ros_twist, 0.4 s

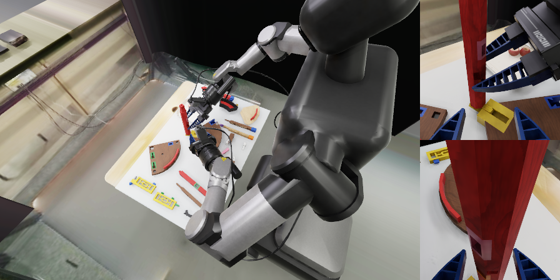R 479 -17 100, 35 77 -53, 91 -42 -1, 44. L 393 30 138, 74 -58 -35, -59 -81 9, 46. Camera 104 436 910, 24 -45 -86, -88 -47 0

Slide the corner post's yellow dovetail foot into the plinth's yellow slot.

right_twist: {linear: {x: -0.038, y: -0.077, z: 0.050}, angular: {x: 0.00, y: 0.00, z: 0.00}}
right_gripper: {position: 0.046}
left_twist: {linear: {x: 0.060, y: -0.003, z: -0.101}, angular: {x: 0.05, y: 0.08, z: -0.11}}
left_gripper: {position: 0.046}
